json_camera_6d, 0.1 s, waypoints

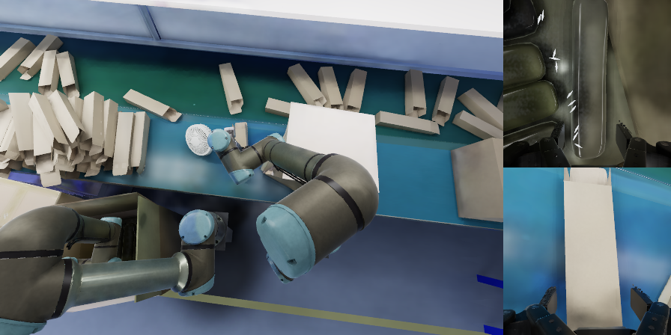R -59 -64 991, 17 8 98, 98 -10 -16, 82. L -661 522 980, -5 56 82, -14 81 -57, 60. Camera 972, 1 -34 -94
{"right": {"position": [-0.059, -0.064, 0.991], "rotation": [-0.090, -0.992, 0.093, 0.982, -0.104, -0.158], "gripper": 0.082}, "left": {"position": [-0.661, 0.522, 0.980], "rotation": [0.989, 0.142, -0.034, -0.136, 0.814, -0.565], "gripper": 0.060}}

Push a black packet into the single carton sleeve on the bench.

{"right": {"position": [-0.053, -0.059, 1.027], "rotation": [-0.099, -0.990, 0.095, 0.981, -0.113, -0.156], "gripper": 0.081}, "left": {"position": [-0.663, 0.550, 1.019], "rotation": [0.990, 0.140, -0.035, -0.135, 0.813, -0.567], "gripper": 0.060}}
